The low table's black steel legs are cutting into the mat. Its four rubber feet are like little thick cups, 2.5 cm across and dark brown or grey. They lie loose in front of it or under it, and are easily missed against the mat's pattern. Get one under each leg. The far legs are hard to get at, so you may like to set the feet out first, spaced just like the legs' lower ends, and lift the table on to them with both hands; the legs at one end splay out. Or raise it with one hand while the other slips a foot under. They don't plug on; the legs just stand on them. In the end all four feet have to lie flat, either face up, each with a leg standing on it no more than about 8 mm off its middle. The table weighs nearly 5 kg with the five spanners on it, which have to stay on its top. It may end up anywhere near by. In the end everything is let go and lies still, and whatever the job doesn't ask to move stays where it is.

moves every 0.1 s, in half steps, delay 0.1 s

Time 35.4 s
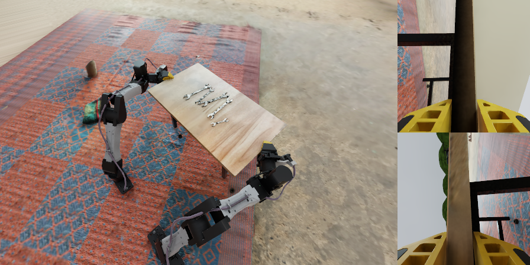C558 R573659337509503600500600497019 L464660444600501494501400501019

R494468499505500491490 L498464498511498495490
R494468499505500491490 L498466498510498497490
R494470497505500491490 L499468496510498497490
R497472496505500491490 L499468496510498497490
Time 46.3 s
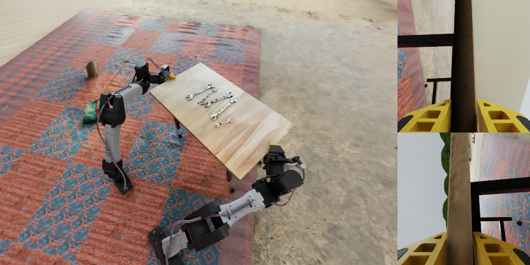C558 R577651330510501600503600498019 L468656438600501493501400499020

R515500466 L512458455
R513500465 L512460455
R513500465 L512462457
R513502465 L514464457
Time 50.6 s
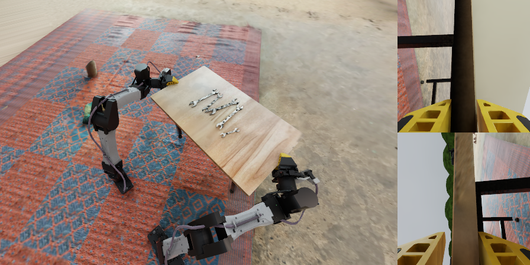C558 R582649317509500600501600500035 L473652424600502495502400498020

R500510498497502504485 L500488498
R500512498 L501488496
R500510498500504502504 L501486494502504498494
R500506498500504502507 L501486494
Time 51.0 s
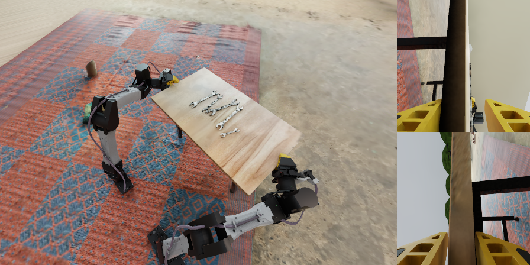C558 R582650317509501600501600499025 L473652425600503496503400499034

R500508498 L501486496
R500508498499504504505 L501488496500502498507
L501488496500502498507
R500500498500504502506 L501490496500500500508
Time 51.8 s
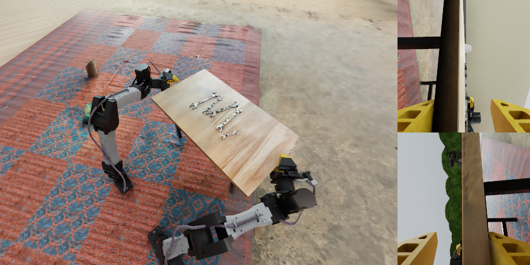C558 R582652317511501599499600499042 L473652425600503496503400500046

R498486500 L498488498
R496486499 L499490496
R496486499 L499490496
R494486499 L499492496
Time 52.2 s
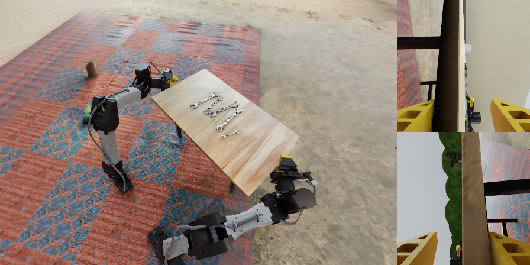C558 R582652317512501599499600499042 L473652424600503496503400500046

R494486499 L498492498
R494486499 L498490498
R492486499 L498490498
R492486499 L498490498
R492486499 L498490498
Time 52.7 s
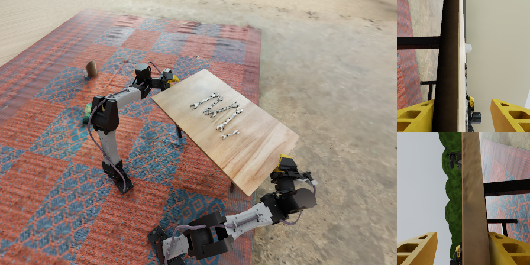C558 R582652316512501599499600499042 L473652424600503496503400499046

R494486499 L498490498
R494486499 L498490498
R494488499 L498492498
R494490499 L498494498
R494492499 L498496498
R494494499 L496498497
R494498499 L497498496
R494500501 L496500497502498498500
R494500501 L497500496502498498504
R494498501500500498500 L496502497
R494498501501500496504 L496510497496496501505
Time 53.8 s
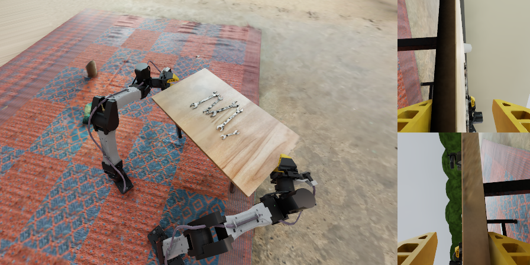C558 R582653316512501599499600499042 L473650424600502496502400496052

R494498501 L496510497494496501500
R496500501 L498512498494496501500
R498502502 L498512498494496501500
R500512502500500500500 L498522498494498501500
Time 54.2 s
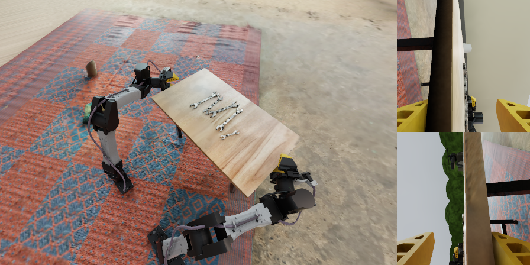C558 R582652316513501599499600499048 L473650424600502496502400496056

R501522504 L498532500492498501500
R503532504497500504500 L500542502490498503500
R505544505497500506500 L501550504487498504500
R507554505497500506505 L501560506485500504506
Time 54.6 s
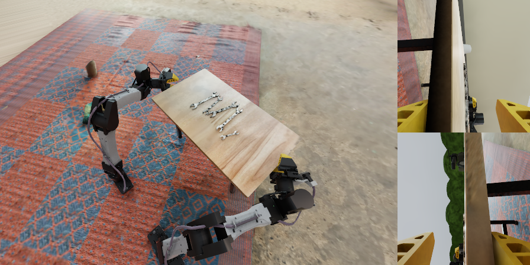C558 R582652316513499599501600500049 L473651424600501497501400495058

R509566505497500510505 L503570506485500504506
R511580506494500511514 L505582509481500506514
R515594508492500515511 L504596513477500507510
R517608508491500519525 L506610515470500510524
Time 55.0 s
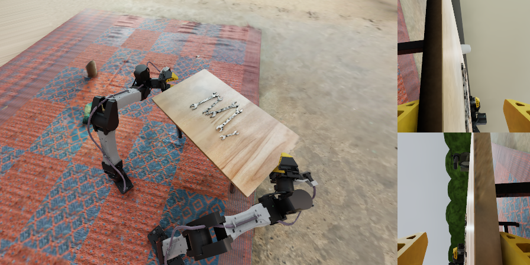C558 R581649316513497599505600502071 L473649423600498496498401488080

R519620509491498521520 L506624517466498512519
R521634511489498525518 L507636521462498513509
R525642511488498529508 L509646523458498513500
R525646511488498531500 L509646523458498515500
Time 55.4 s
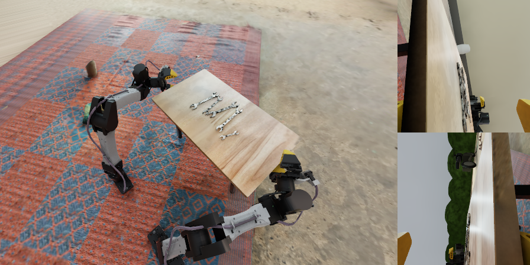C558 R581646316513495599509600504094 L473647423600497496497401485094

R527650512488498533500 L509644525456498514500
R527650512488498533500 L509644525456498514500
R527650512488498533500 L509644525456498514500
R527650512488498533500 L509644525456498514500
R525648511488498533500 L509642525456498514500
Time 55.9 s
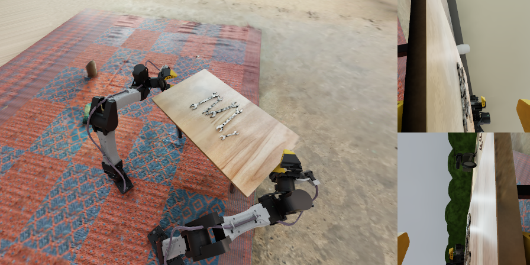C558 R581646316513495599509600504094 L473647423600497496497401484094

R525646511488498531500 L509642523458498515500
R525644511488498533500 L509640523458500515500
R527640512490498533500 L509636523460500513500
R527628510490498531500 L511618524468500512500
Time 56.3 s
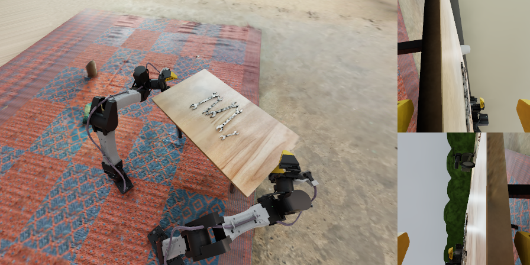C558 R581650316513497599508600502094 L472652423600499497499400491094

R527618510492500529500 L511606526472500511500
R523608509492498527500 L511596524477500509500
R523604509493498525500 L509592521479502507500
R523596509493498525500 L509586521479502507500
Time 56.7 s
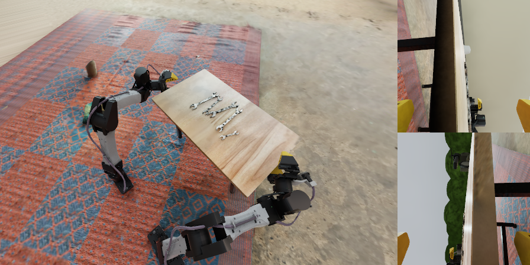C558 R581651316513497599507600502094 L473653423600499498499400493094

R521592509493500525500 L510582519479502509500
R521588509493500523500 L510580519479502509500
R519582507493500523500 L508572517481502508500
R519576507493500521500 L508562517485502506500
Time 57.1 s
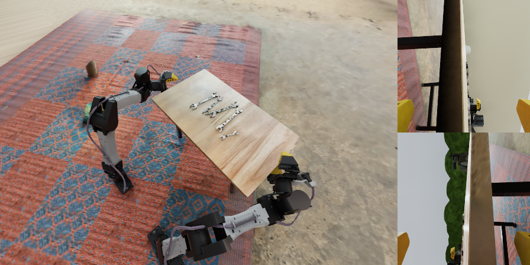C558 R581652316513499599505600501094 L473654423600501498501400497094

R519570507493500521500 L508558515485502506500
R518564504495500520500 L508554515487502506500
R518558504496500518500 L508548515487502504500
R515554506496500516500 L506544513489502505500
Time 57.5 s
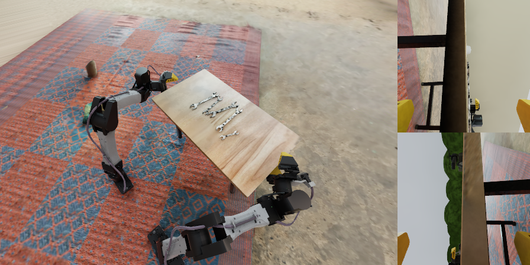C558 R581653316514500599503600500094 L473655423600501498501400499094

R515552506496500516500 L506540513492502503500
R515552506496500516500 L506540513492502503500
R516552504496500516500 L506540513492502503500
R516552504496500516500 L506542513489502505500
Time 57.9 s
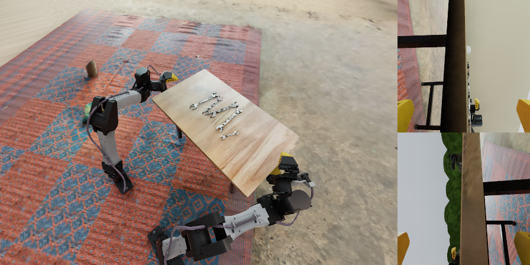C558 R581653316513500599503600500094 L473655423600501498501400499094

R515552506496500516500 L506542513489502505500
R515548506496500514500 L506540513492502503500
R516546504498500512500 L506536513494502503500
R516542504499500510500 L507532511494502503500
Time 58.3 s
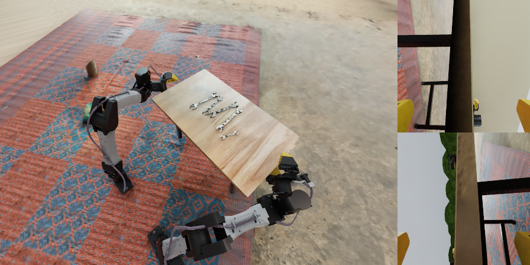C558 R582657316513502599498600499094 L473658424600503498503400502094

R512530504499500508500 L505520507
R504510503 L503506504
R500494500 L502498500
R500492500
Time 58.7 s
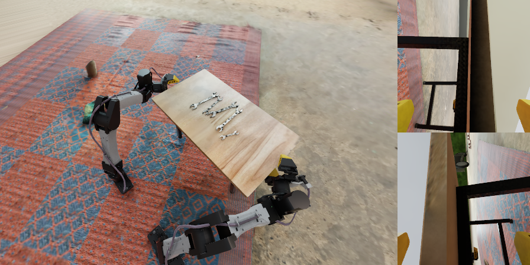C558 R583660316513503599495600498094 L473659425600503498503400503094

R500492500
R500492500
R500492500
R500492500
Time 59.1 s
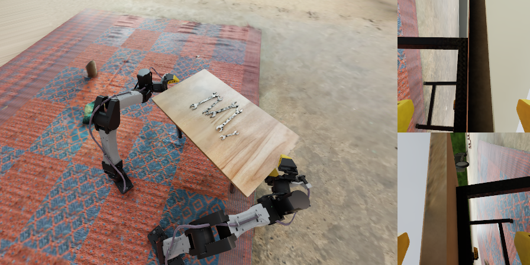C558 R583660316513502599495600498094 L473659425600503498503400503094

R500492500
R500494500
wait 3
R499496478500502498500 L479500503500498498500
R498494457501504496500 L459498509500496498500
